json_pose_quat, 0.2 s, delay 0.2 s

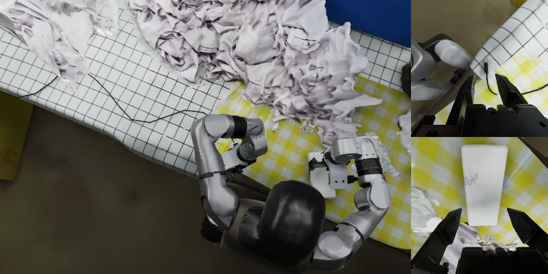R 256 -126 56, -13 -4 -99, -44 90 2, 82. L 141 159 54, -31 29 -91, 69 73 0, 36. Camera -27 161 1154, 20 8 -98, 39 -92 0
{"right": {"position": [0.256, -0.126, 0.056], "rotation": [0.070, 0.228, -0.971, 0.005], "gripper": 0.082}, "left": {"position": [0.141, 0.159, 0.054], "rotation": [0.200, -0.362, -0.907, -0.080], "gripper": 0.036}}

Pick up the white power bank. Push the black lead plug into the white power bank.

{"right": {"position": [0.259, -0.126, 0.056], "rotation": [0.068, 0.231, -0.971, 0.016]}, "left": {"position": [0.139, 0.161, 0.052], "rotation": [0.208, -0.361, -0.905, -0.079], "gripper": 0.034}}
